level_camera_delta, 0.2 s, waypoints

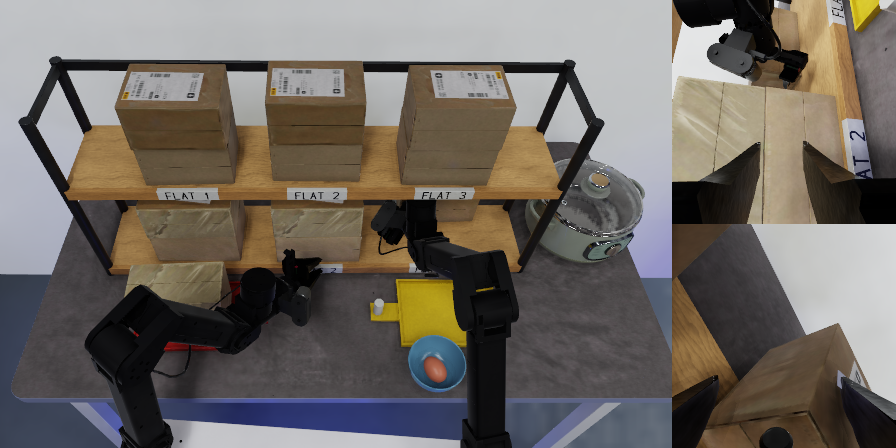R 175 985 838, -17 37 91, 47 -79 41, 89. L -19 951 618, 65 21 73, 1 96 -29, 30. Camera 1084, 2 79 61, 100 -2 0

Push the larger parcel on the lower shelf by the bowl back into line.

R501526481490500498499 L500500500500500500501
